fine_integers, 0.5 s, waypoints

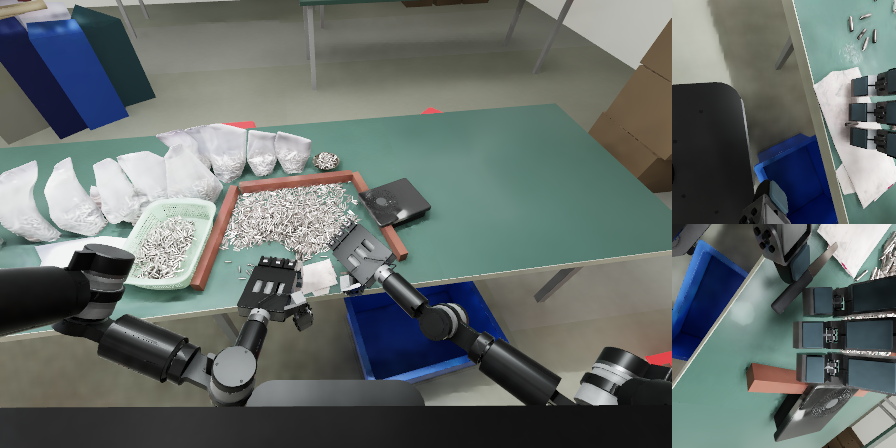R 508 -62 43, 18 -36 -91, -98 -3 -19, 10, tips -111 -72 125, -92 -89 114, -64 -102 117, -43 -122 111. L 392 102 35, -22 -6 -97, 83 51 -22, 106, tips -111 47 142, -152 165 132, -127 186 132, -101 205 124. Base. Camera 43 0 808, 63 0 -77, 0 -100 0
50776,-6179,4331,20838,-20956,5960,960,-11052,-7179,12510,-9226,-8922,11438,-6398,-10165,11656,-4293,-12154,11146,39236,10230,3474,-14654,-25869,2460,10576,-11139,4652,14215,-15226,16452,13207,-12730,18619,13188,-10092,20464,12413,0,0,0

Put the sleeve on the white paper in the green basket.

50777,-6154,4352,20842,-20954,5965,876,-11108,-7158,12525,-9289,-8996,11439,-6433,-10214,11683,-4324,-12200,11170,40180,9915,3157,-14709,-25737,2549,9615,-11138,4795,14154,-14493,15616,13385,-11995,17644,12966,-9369,19535,12718,-1,0,1
